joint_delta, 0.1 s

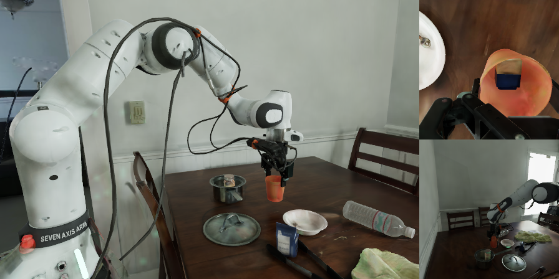R joints -11 44 -3 -87 5 131 1, 686 -153 106, -2 2 -100, 27 96 2, 76. Camera -127 -606 482, 70 68 -21, 69 -72 -4

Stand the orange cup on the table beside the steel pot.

R504521497505491532499460
